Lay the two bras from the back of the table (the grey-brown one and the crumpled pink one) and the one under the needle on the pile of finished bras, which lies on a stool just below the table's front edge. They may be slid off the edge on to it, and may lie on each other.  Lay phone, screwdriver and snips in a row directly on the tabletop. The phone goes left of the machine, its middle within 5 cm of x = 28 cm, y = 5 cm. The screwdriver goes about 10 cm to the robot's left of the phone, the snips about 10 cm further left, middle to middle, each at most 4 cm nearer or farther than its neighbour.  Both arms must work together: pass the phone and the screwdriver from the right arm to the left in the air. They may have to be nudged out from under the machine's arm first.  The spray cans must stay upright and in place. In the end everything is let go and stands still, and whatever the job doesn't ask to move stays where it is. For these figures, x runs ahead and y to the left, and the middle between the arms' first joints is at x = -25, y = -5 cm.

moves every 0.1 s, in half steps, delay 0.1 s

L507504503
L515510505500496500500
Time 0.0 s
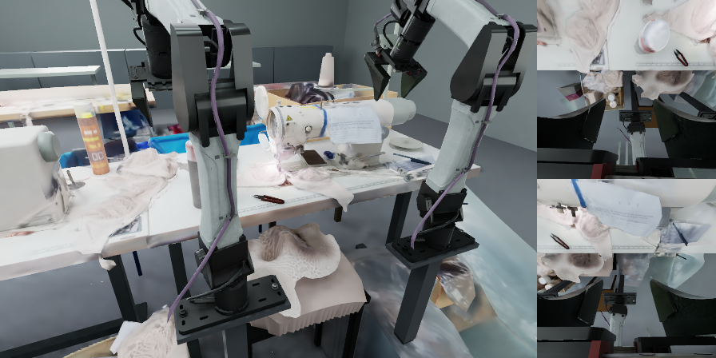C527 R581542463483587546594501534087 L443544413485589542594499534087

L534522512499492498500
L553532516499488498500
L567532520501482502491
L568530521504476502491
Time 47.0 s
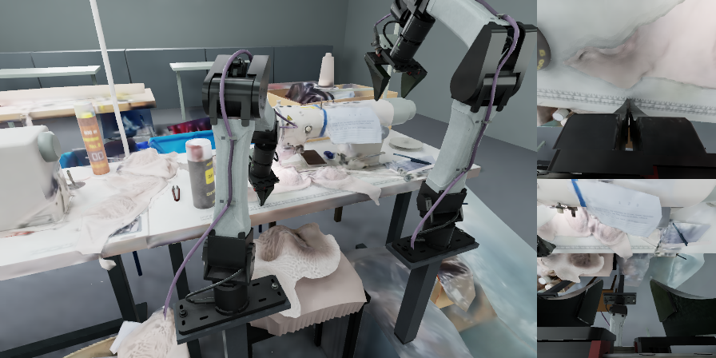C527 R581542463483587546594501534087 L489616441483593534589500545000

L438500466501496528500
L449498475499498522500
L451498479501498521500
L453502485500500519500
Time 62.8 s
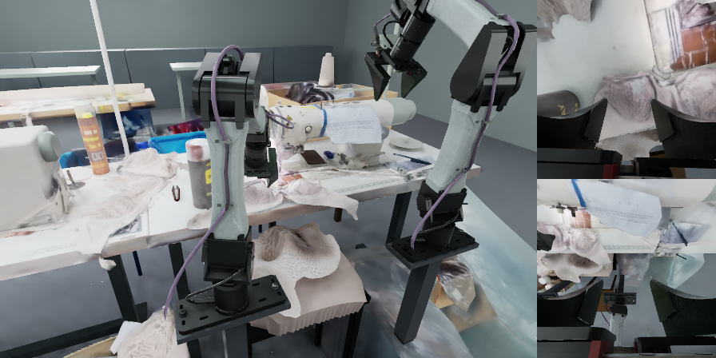C527 R581542463483587546594501534087 L485608456493577564600502509081

L538470580525518494500
L536468569523516495500
L535466568523514495505
L532466563523512495505
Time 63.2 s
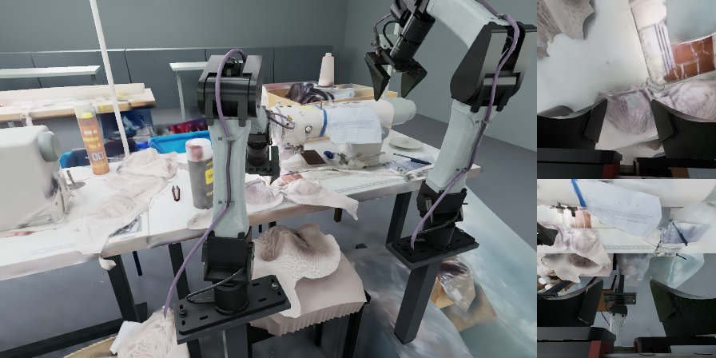C527 R581542463483587546594501534087 L487608462496575566600502504082

L531468561523512495500
L533470560522512493500
L533470560520512494500
L531468556520512494500
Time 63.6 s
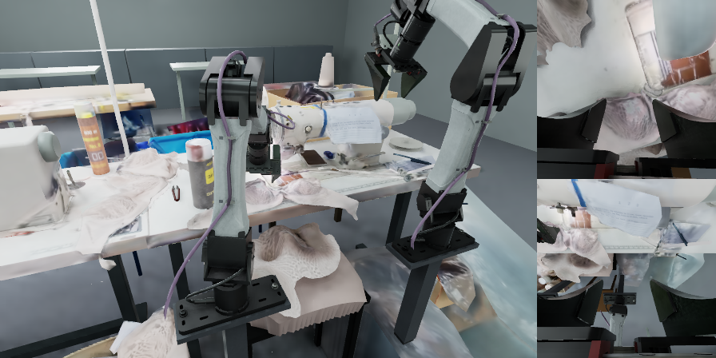C527 R581542463483587546594501534087 L488608465498574567600501502086

L527466551520510494500
L526468545520508494500
L525468543518508496500
L524468542518508496500
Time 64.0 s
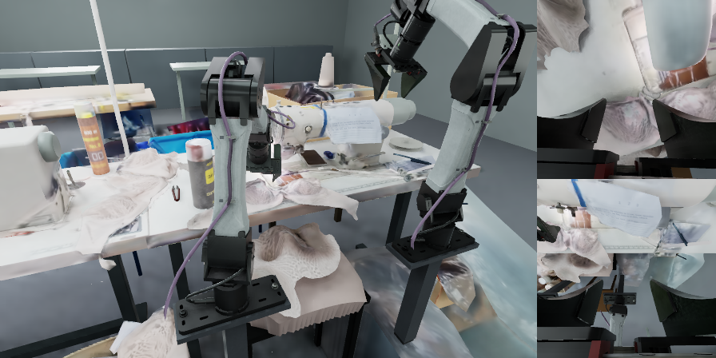C527 R581542463483587546594501534087 L488608467499573568600501501086

L524470542518508496500
L522472536517506497500
L518480524512504497500
L514486515508502497500
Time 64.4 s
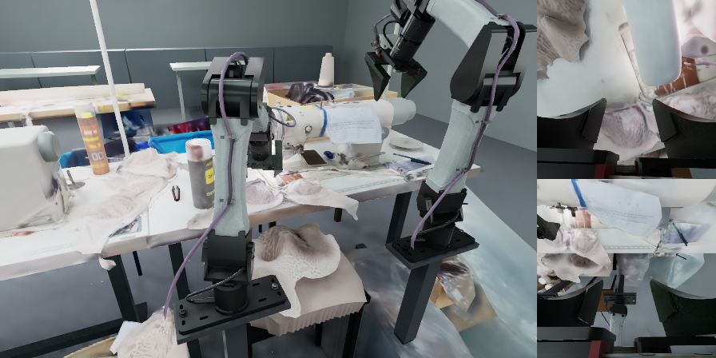C527 R581542463483587546594501534087 L490606471501569572600500498086

L506494506
hold
hold
hold
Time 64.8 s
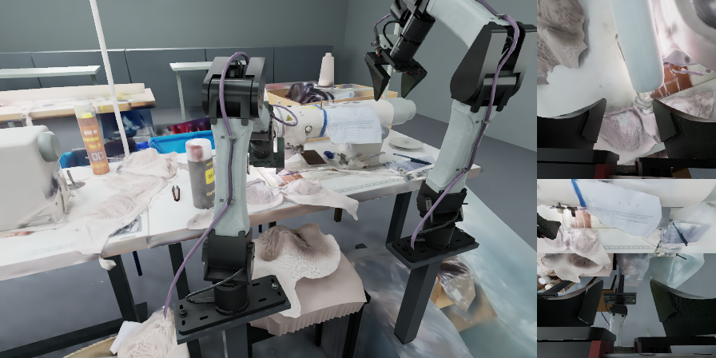C527 R581542463483587546594501534087 L491604472503567574600499497086

L499504498
L499504498
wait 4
L499508498
L499516498
L499536498
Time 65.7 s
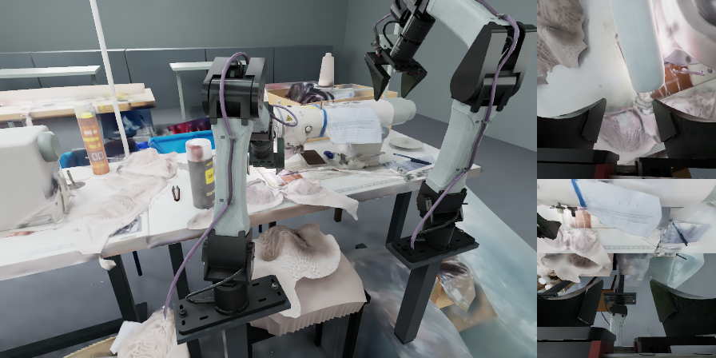C527 R581542463483587546594501534087 L491605472502567574600499497086

L499552498
L499560491
L499564479
L507546465496500500500
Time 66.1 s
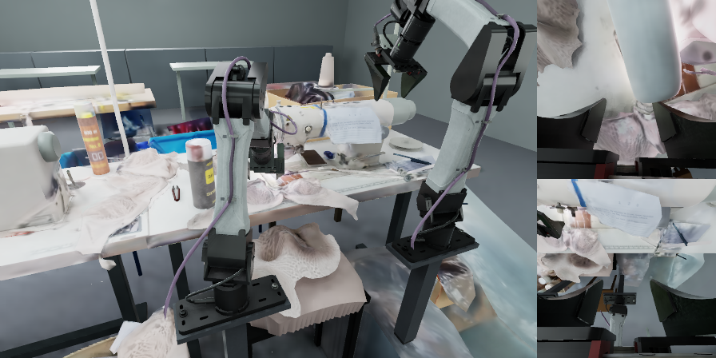C527 R581542463483587546594501534087 L491610473503567574600499497086

L512530452493500500500
L522528422484498501500
L527528396478496502500
L518526401476496503500
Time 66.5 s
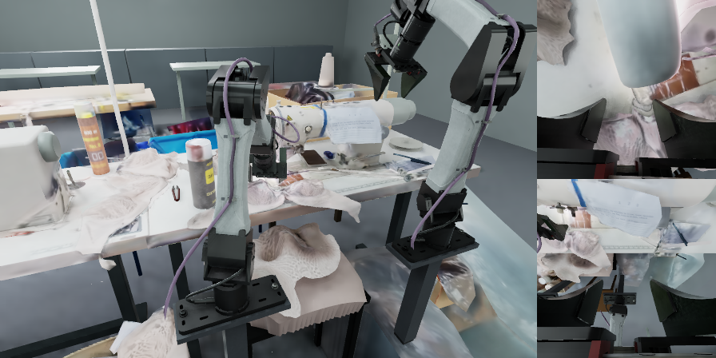C527 R581542463483587546594501534087 L494612472504565576600498497086

L512526395473494505500
L510526388468494506500
L509526390469496507500
L507526383467494507500
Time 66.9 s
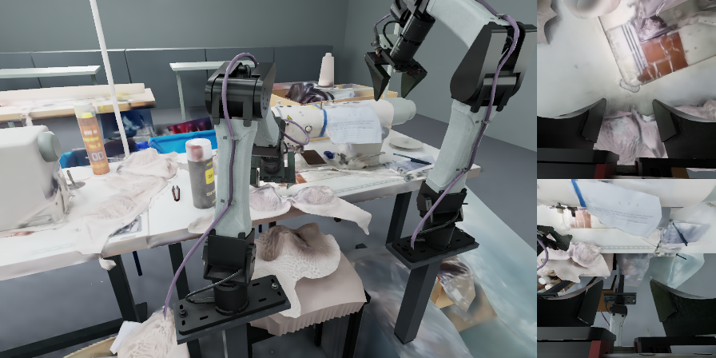C527 R581542463483587546594501534087 L500613461505569572600497496086

L505526379464492506500
L498522388467490507500
L500516387467490507500
L501512384465490508500
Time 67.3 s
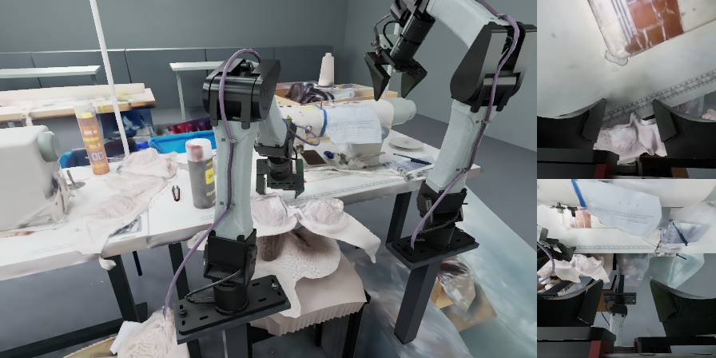C527 R581542463483587546594501534087 L505615449506577563600496495086

L493510403472490508500
L489508415475490509500
L481510425479490508500
L478498438484490508500
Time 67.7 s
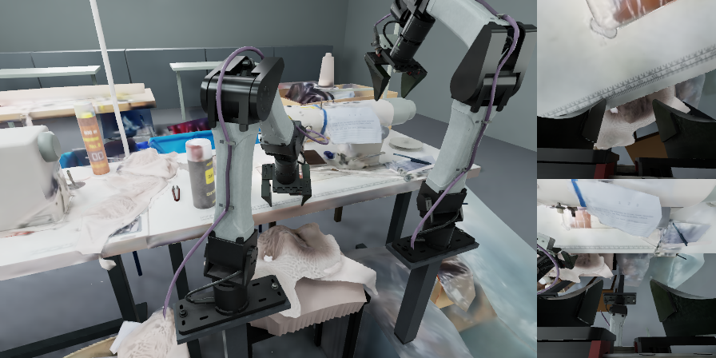C527 R581542463483587546594501534087 L509615440505583556600496496086

L477490448486492508500
L473466458488492507500
L476444465491492508500
L463424490497486507500
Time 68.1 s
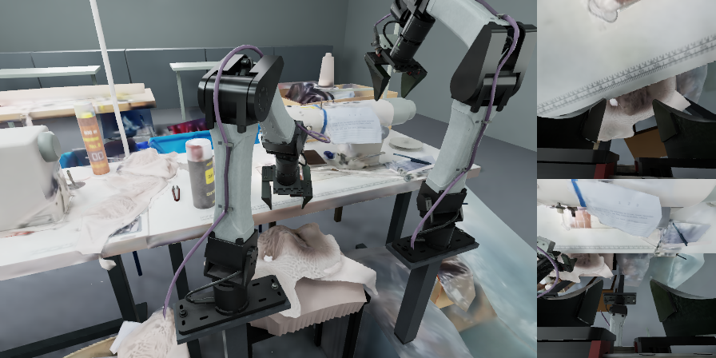C527 R581542463483587546594501534087 L509614435504586551600497498086

L451412516501480506500
L431434529503472508500
L414456535501466509500
L407476537501462509500
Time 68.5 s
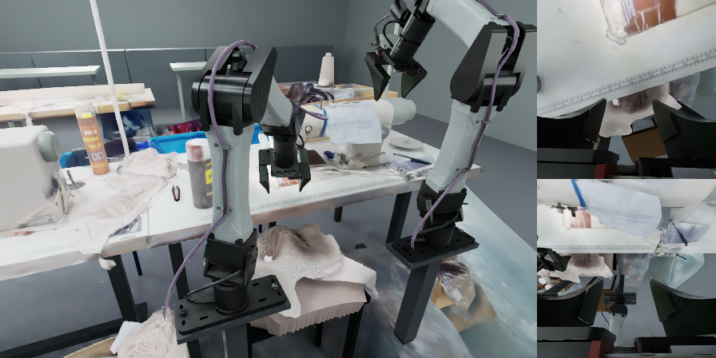C527 R581542463483587546594501534087 L506603442501584555600496504086

L427490520496472509500
L432498524496472509500
L429498530496470509500
L422492544501466509500
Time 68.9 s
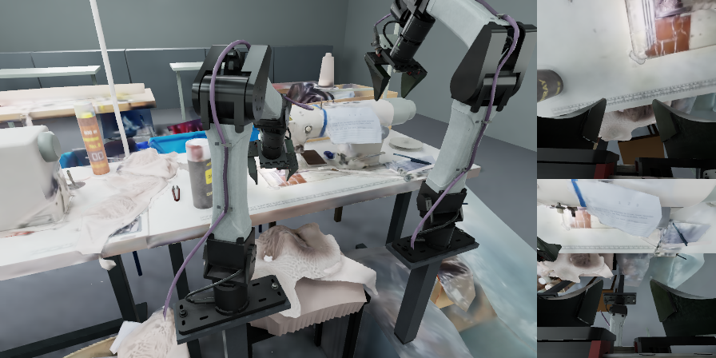C527 R581542463483587546594501534087 L498600448494582557599496515086

L431494529501472509500
L431496529501474509500
L431496536501474509500
L424492555505470508500
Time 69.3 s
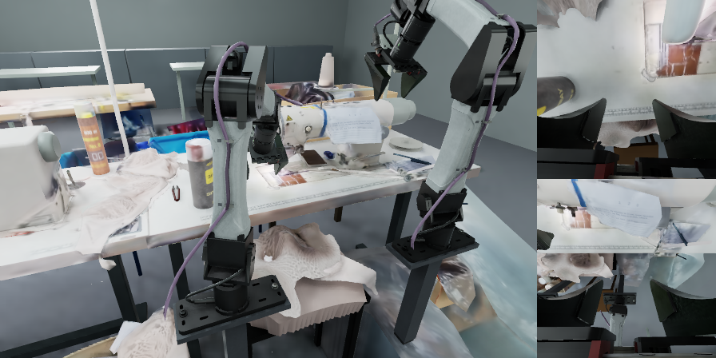C527 R581542463483587546594501534087 L490599456486580558596497526086

L432494538504474510500
L433496537505476508500
L434496546508476509500
L426494563511476510500
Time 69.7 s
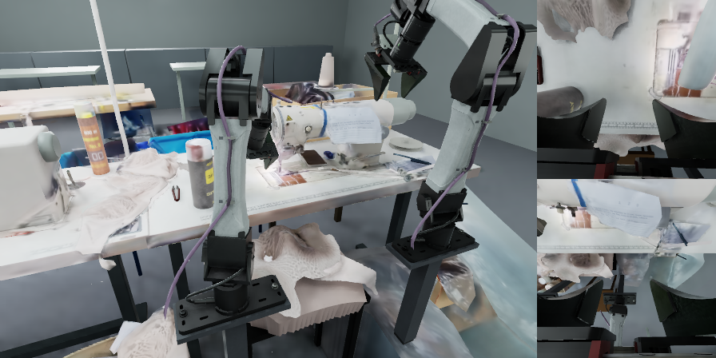C527 R581542463483587546594501534087 L482598465479578559593498536086

L435494548508478509500
L435492548511480510500
L434492553512480511500
L427492567515478512500
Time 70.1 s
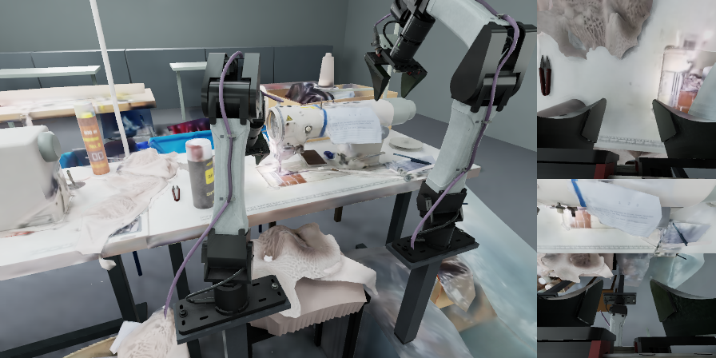C527 R581542463483587546594501534087 L475598474473575560590499543086

L433494551512480511500
L435494550512482511500
L434492553513482513500
L425490568517482515500
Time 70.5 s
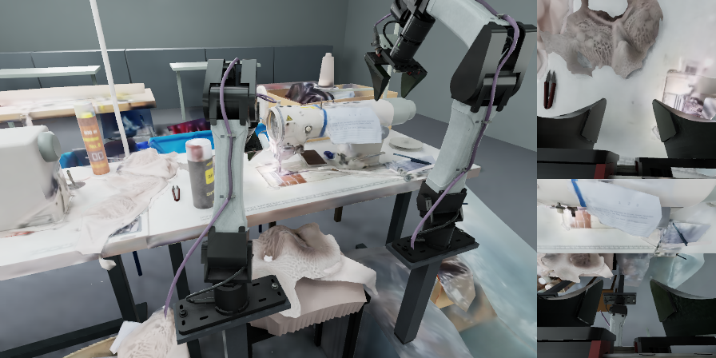C527 R581542463483587546594501534087 L468599484467571563587498549086

L432494550511484514500
L430494546511484514500
L429492552513484518500
L421490566516484518500
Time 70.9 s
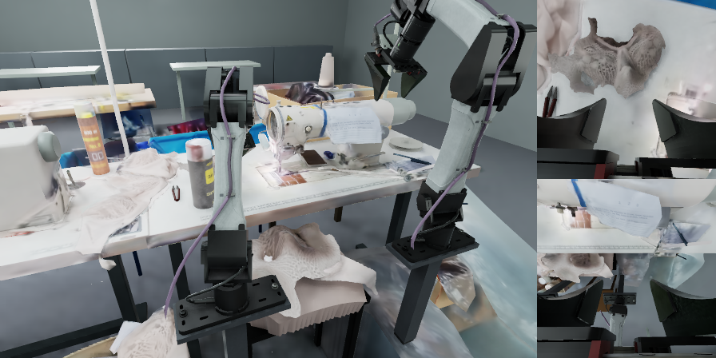C527 R581542463483587546594501534087 L462599493461565565585498553086

L433492547512486516500
L430494546513486518500
L428492550514486519500
L422488568518484522500
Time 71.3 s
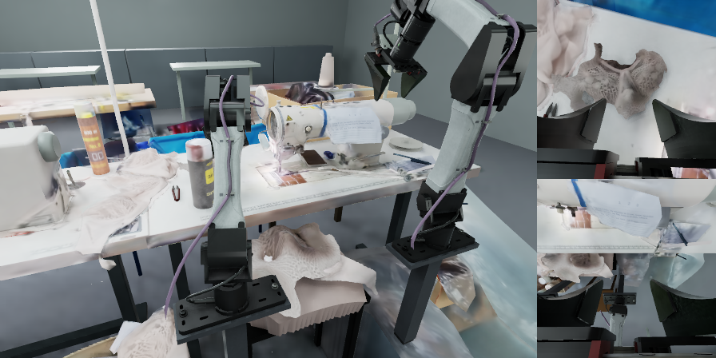C527 R581542463483587546594501534087 L455600503455558568583498556086

L432492545513486518500
L431494541512486519500
L432492538512486519500
L433488547515486517500
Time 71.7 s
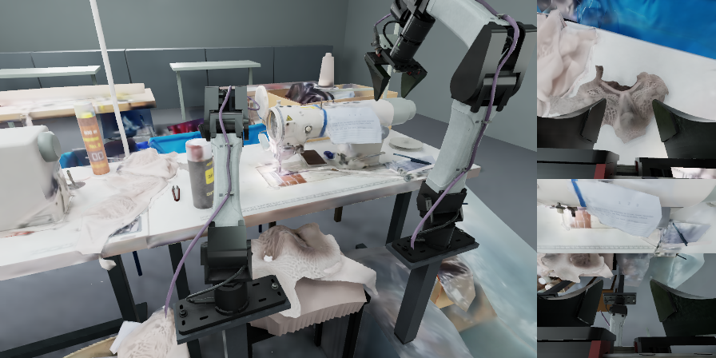C527 R581542463483587546594501534087 L449600511450551570581498559086

L436494538512488516500
L442496527508488514500
L446496520506488513500
L453494515505488511500
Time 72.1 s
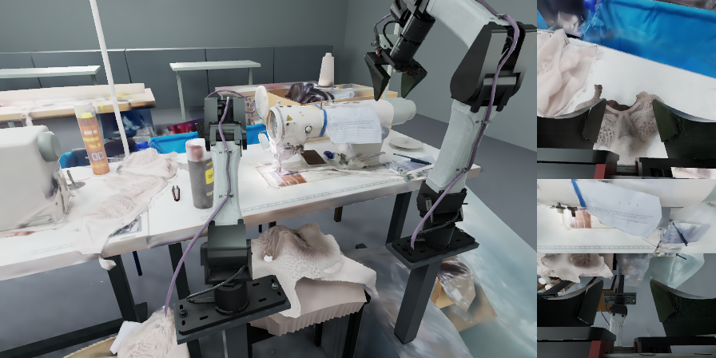C527 R581542463483587546594501534087 L443600520446542573579498561086

L457496510505490511500
L459500507504490510500
L458502505503490508500
L458500505503490508500
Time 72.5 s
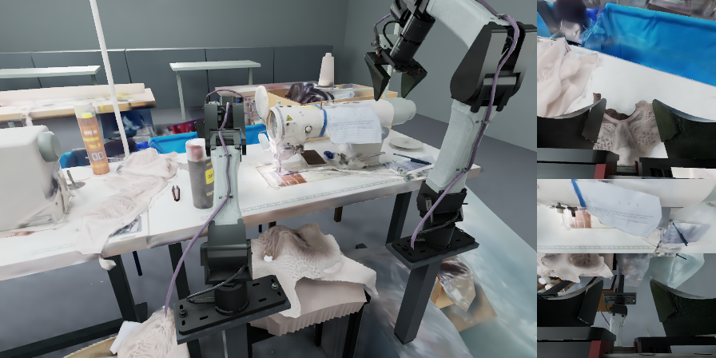C527 R581542463483587546594501534087 L441599523444539573579498561086

L459500502503490508500
L460500499501490509500
L465502496500490507500
L466502495500490507500
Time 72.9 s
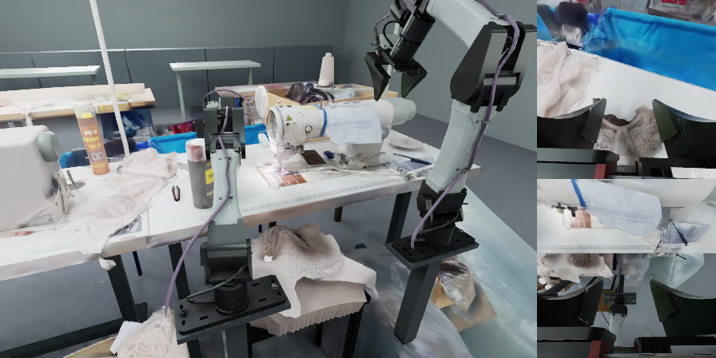C527 R581542463483587546594501534087 L439599525443536574579498562086

L469502491499490506500
L469502491499490506500
L470502490499490506500
L470504490499490506500
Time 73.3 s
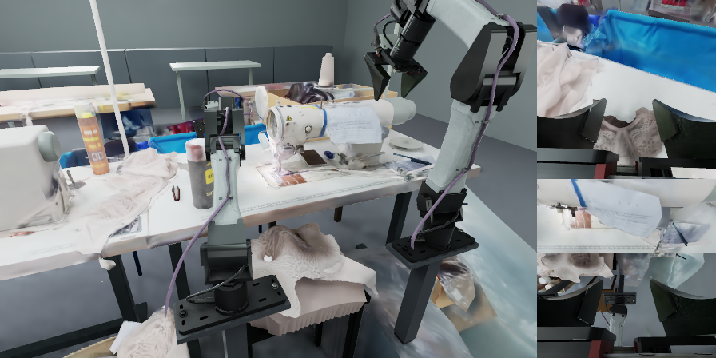C527 R581542463483587546594501534087 L438599525442536574578498562086

L474504493498492504500
L482504495
L492500498
hold
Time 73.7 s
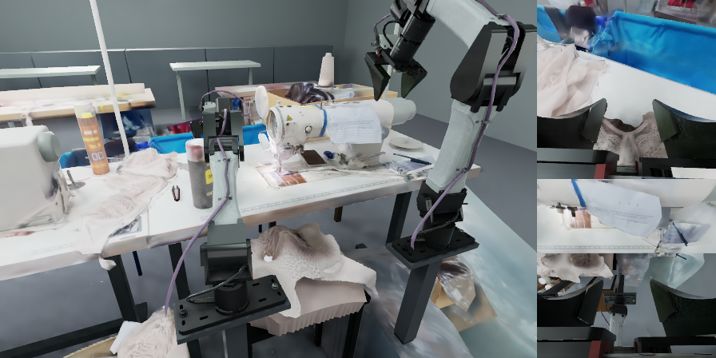C527 R581542463483587546594501534087 L435599524439535571576500565086

L504500500
L504500500
L504500500
L504500500
hold
L502508499
L500514500
L497534499500498500500
L493552500500496500500
L491574501499494498500
L489594497497492499500
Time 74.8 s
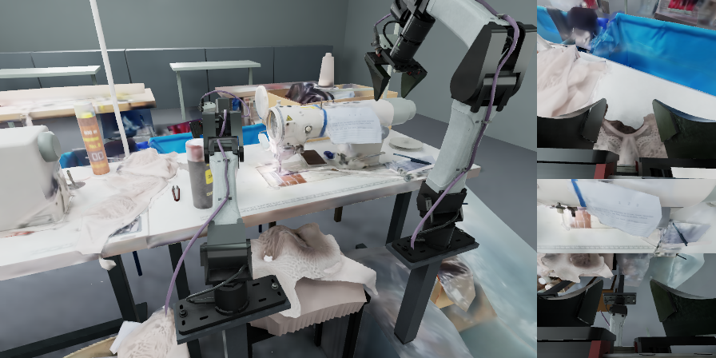C527 R581542463483587546594501534087 L434601525438534571575500566086

L495582492495492496500
L501554487496492493500
L511544479490494488500
L518546472486496485500
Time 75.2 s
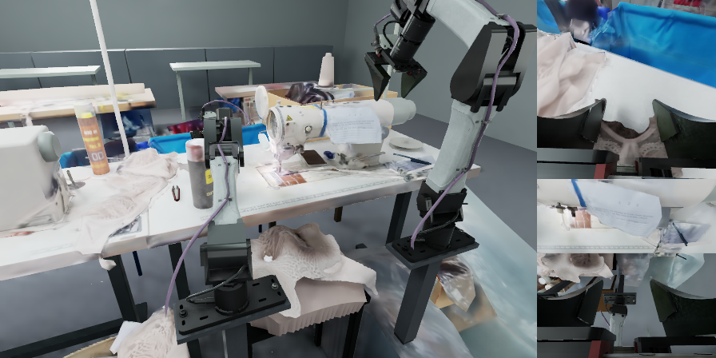C527 R581542463483587546594501534087 L433608524436534569573501568086

L523548465481496481500
L526550458476496480500
L531550452472498478500
L535550447469498477500
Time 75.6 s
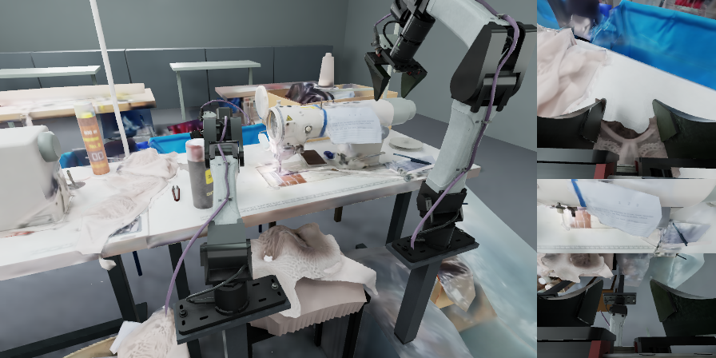C527 R581542463483587546594501534087 L433608524436536568572498570086

L540550447469500477500
L544550446469500477500
L550550445468502475500
L555550442467502474500
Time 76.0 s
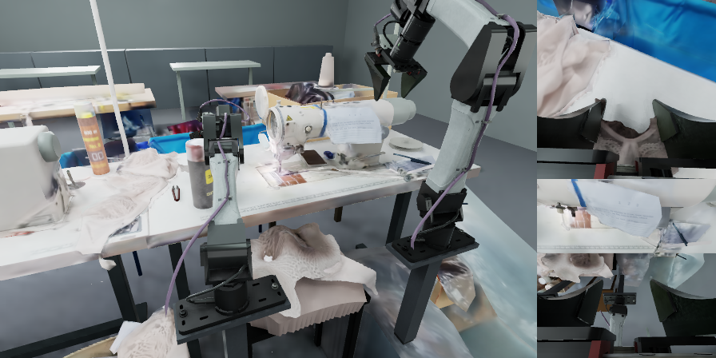C527 R581542463483587546594501534087 L434609520436544564570499571086

L570550430465502470500
L580548421463502467500
L591548412462502465500
L591544412464500466500
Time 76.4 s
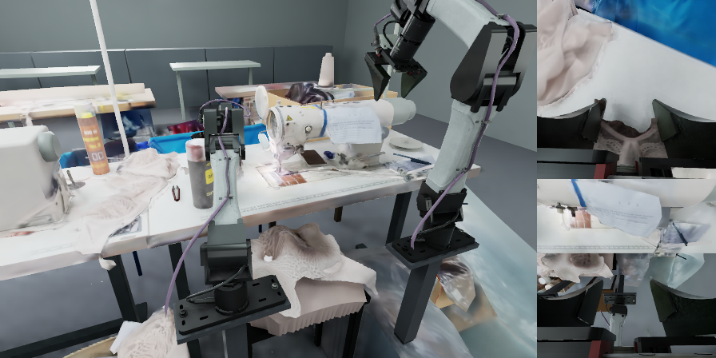C527 R581542463483587546594501534087 L439611514439554558569500573086

L579540422469500470500
L571530432474500474500
L561518438481500477500
L557514441482500478500
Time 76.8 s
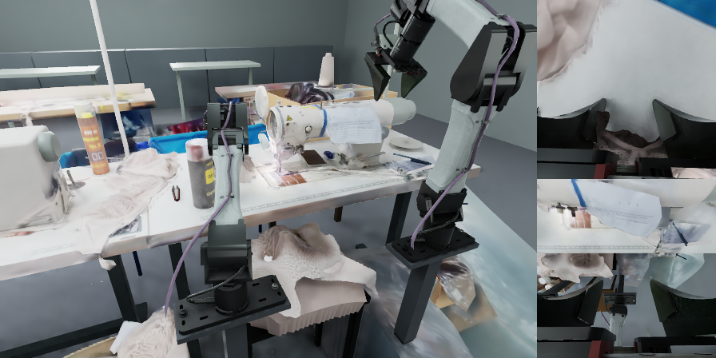C527 R581542463483587546594501534087 L446614507443564552568501573086

L555510444481502481500
L552508451482502483500
L546510452482504486500
L546508452482502486500
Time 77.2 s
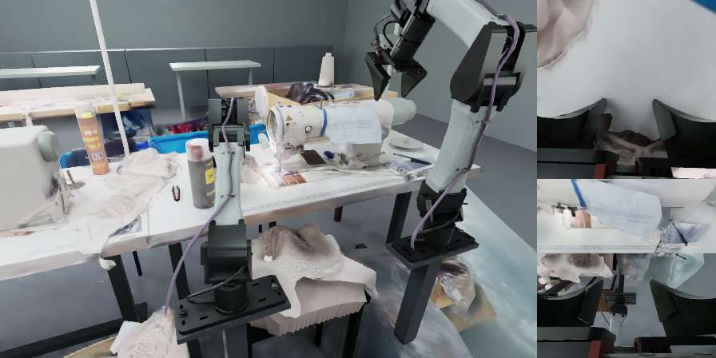C527 R581542463483587546594501534087 L449615504446568550567499574086

L545508451483502485500
L545508451483502485500
L543508452483502485500
L539508457484502486500
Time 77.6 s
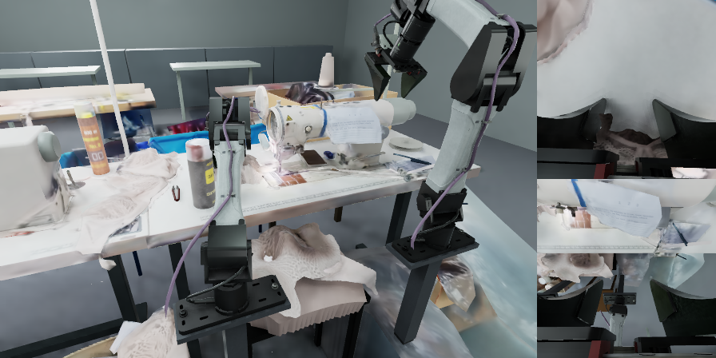C527 R581542463483587546594501534087 L452615502447570548567499574086

L535508462485502488500
L533508463486504490500
L533506463486504490500
L533508463486504490500
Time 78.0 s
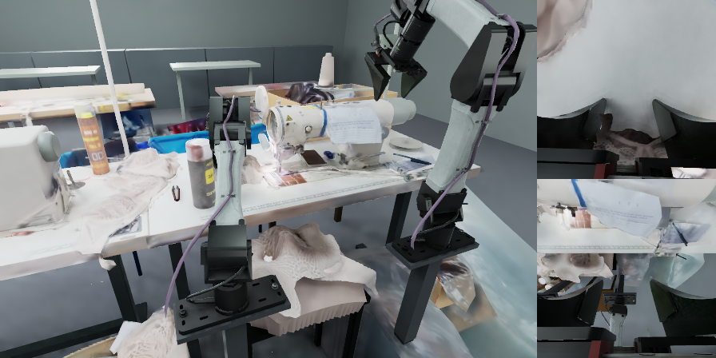C527 R581542463483587546594500534087 L453615501448571548567499574086

L529506470487502491500
L517506478490502492500
L507506484492502495500
L501504490
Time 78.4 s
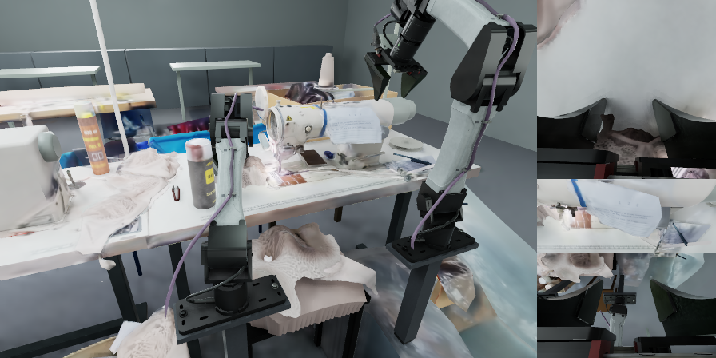C527 R581542463483587546594500534087 L456615498451574546568499574086

L499504494
L495504496
L495504496
L495504496
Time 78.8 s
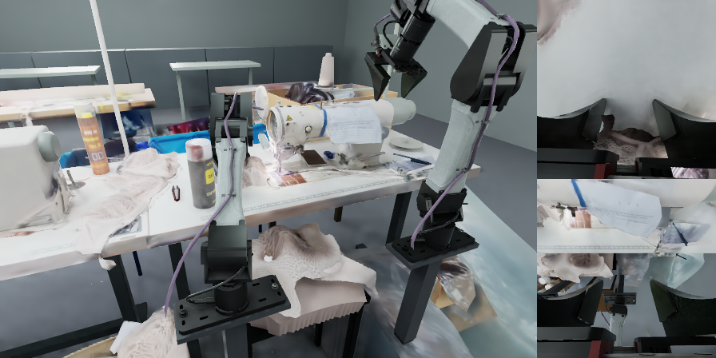C527 R581542463483587546594501534087 L457615498452575545568499573086

L495504496
L494504499
L494504499
L496504498
L497504499
L497504499
L497504499
L497504499
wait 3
L503504493
L507504489496500498500
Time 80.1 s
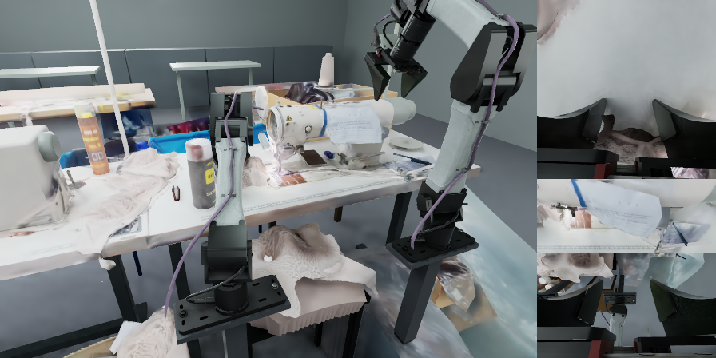C527 R581542463483587546594500534087 L457615497452576545568499573086

L520504471493500493500
L531504455488500489500
L546506434482502483500
L560506422478504481500
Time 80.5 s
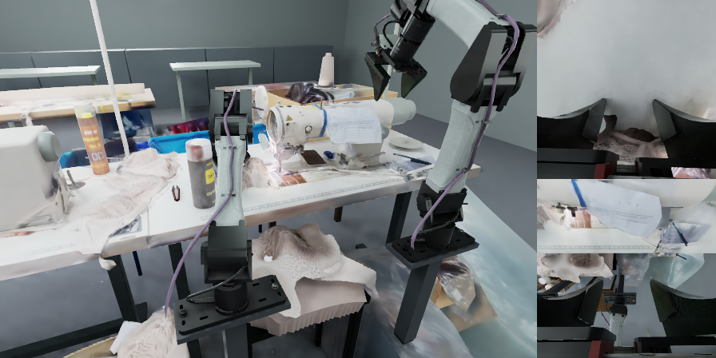C527 R581542463483587546594500534087 L458615494454578543568499574086

L553506438483504485500
L558506435484504486500
L562506430487504487500
L553504441488504489500
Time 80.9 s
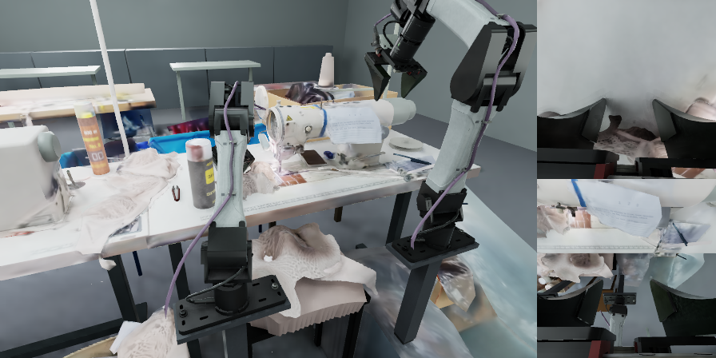C527 R581542463483587546594500534087 L464615484460584537568500573086

L556504439491504489500
L558504438493504493500
L549504446494504494500
L553504448497504495500
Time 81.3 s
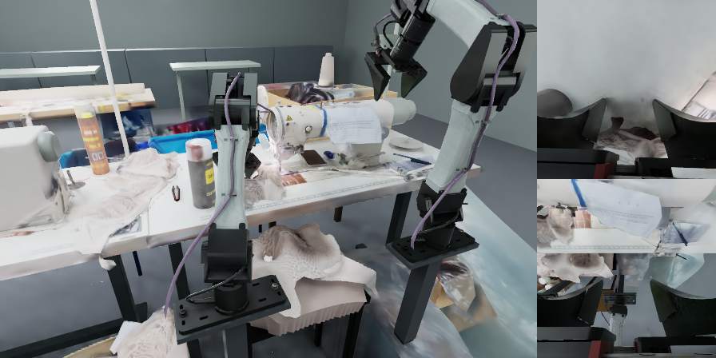C527 R581542463483587546594500534087 L470615473464587533569501573086

L553504445
L546504452
L552502451503502501500
L556502451506502501500
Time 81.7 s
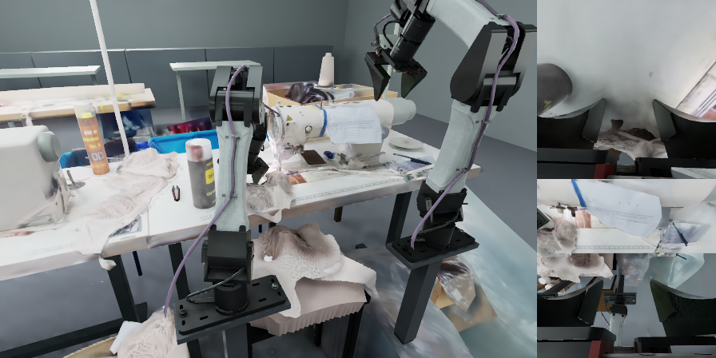C527 R581542463483587546594500534087 L477615464466588532569501572086

L544502458
L552500458505498504500
L553500460509496506500
L545500467508496505500
